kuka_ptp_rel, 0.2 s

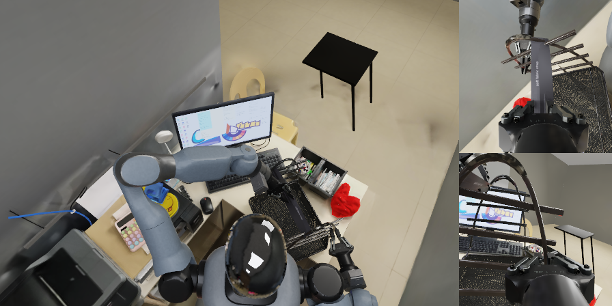R joints -151 71 71 139 33 24 -12, 250 -342 266, 97 14 -21, 18 -96 19, 10. L joints 104 69 -85 -109 -50 -18 32, 314 -165 366, -14 -65 -74, -31 74 -59, 22. Camera -118 44 1400, 52 3 -85, 5 -100 -1

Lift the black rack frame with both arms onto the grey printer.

R: PTP_REL {A1 0.00, A2 -0.05, A3 0.02, A4 0.06, A5 -0.01, A6 -0.10, A7 0.08}
R: GRIP(0.0)
L: PTP_REL {A1 -0.03, A2 -0.05, A3 0.02, A4 -0.05, A5 -0.03, A6 -0.02, A7 0.01}
L: GRIP(0.0)
